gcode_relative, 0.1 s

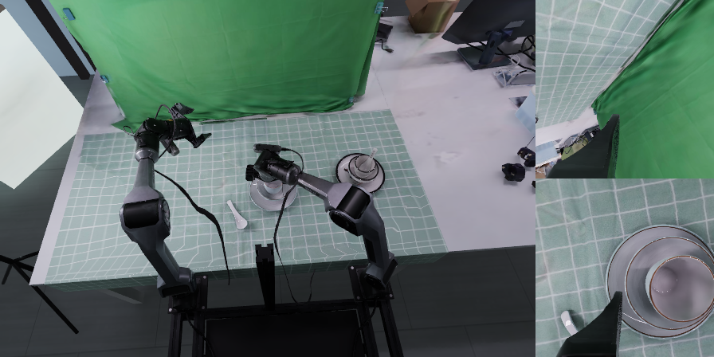R 338 13 121, 33 -3 -94, -16 -99 -3, 94. L 494 240 239, 65 -46 -61, 75 53 39, 98. Camera -194 25 1022, 51 -1 -86, -6 -100 -2

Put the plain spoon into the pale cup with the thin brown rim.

T1 G91 G1 X-3.8 Y11.4 Z-0.2 A1.2 B1.5 C3.1 S61.6
T2 G91 G1 X0.0 Y0.0 Z0.0 A0.0 B0.0 C0.0 S98.6
